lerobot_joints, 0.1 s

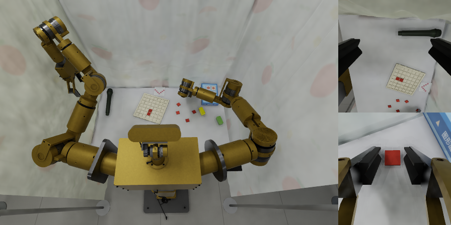R joints -24 84 16 -56 24 86 88, 617 -222 22, 56 -25 -79, -40 -92 0, 35. L joints -35 108 -152 -64 114 134 -40, 404 467 392, 0 3 -100, 100 2 0, 91. Camera -200 -48 1248, 46 0 -89, -1 -100 -1
{"right_j1.pos": -24.4, "right_j2.pos": 84.1, "right_j3.pos": 16.0, "right_j4.pos": -55.8, "right_j5.pos": 24.0, "right_j6.pos": 86.1, "right_j7.pos": 88.4, "right_grip.pos": 38, "left_j1.pos": -34.7, "left_j2.pos": 107.7, "left_j3.pos": -152.0, "left_j4.pos": -64.2, "left_j5.pos": 114.2, "left_j6.pos": 134.1, "left_j7.pos": -40.4, "left_grip.pos": 100}

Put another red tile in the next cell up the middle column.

{"right_j1.pos": -24.7, "right_j2.pos": 84.2, "right_j3.pos": 16.0, "right_j4.pos": -55.5, "right_j5.pos": 23.8, "right_j6.pos": 85.8, "right_j7.pos": 88.5, "right_grip.pos": 39, "left_j1.pos": -34.7, "left_j2.pos": 107.7, "left_j3.pos": -152.0, "left_j4.pos": -64.2, "left_j5.pos": 114.2, "left_j6.pos": 134.1, "left_j7.pos": -40.4, "left_grip.pos": 100}
